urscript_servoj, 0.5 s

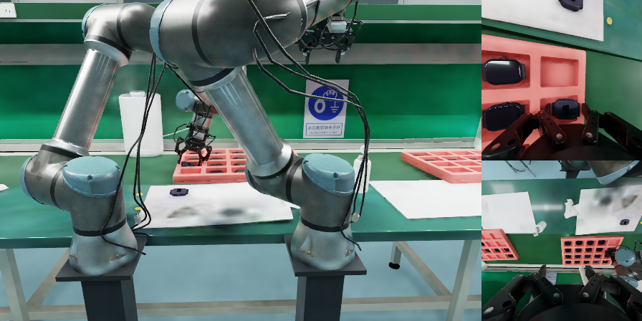R joints 45 -127 110 -94 -71 -41, 368 -322 435, 48 -2 -88, 1 100 -2, 87. L joints 59 -56 93 -117 -75 -34, 622 126 19, -1 31 -95, -4 95 31, 72. Camera -734 -36 503, 95 -3 -33, -4 -100 0
servoj([0.7787, -2.2226, 1.9184, -1.6456, -1.2435, -0.7168]) # right
rq_move(1) # right
servoj([1.0355, -0.9722, 1.6246, -2.0449, -1.3062, -0.5965]) # left
rq_move(44) # left

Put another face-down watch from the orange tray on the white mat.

servoj([1.0348, -0.9719, 1.6230, -2.0448, -1.3082, -0.5966]) # left
rq_move(124) # left
